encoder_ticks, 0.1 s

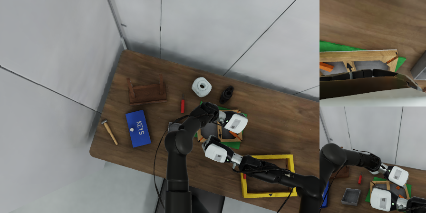R joints -60 -22 88 -5 -80 3 7, 382 117 57, 42 11 -90, -25 97 0, 0, tips -51 143 166, -48 160 162, -38 120 98, -57 127 97, -78 130 93. L joints -79 27 -114 40 54 -20 48, 508 37 50, 25 0 -97, -43 -89 -12, 26, tips 61 129 171, 57 175 164, 42 123 105, 60 125 99, 80 126 100. Camera 303 350 1218, 14 4 -99, 27 -96 0
1366,1803,3046,1990,1135,2085,2132,0,-51,143,166,-48,160,162,-38,120,98,-57,127,97,-78,130,93,1153,2350,748,2503,2668,1823,2590,26,61,129,171,57,175,164,42,123,105,60,125,99,80,126,100

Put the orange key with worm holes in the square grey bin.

1366,1803,3046,1990,1135,2085,2132,0,-51,143,166,-48,160,162,-38,120,98,-57,127,97,-78,130,93,1147,2337,729,2519,2672,1833,2611,32,61,129,171,57,175,164,42,123,105,60,125,99,80,126,100
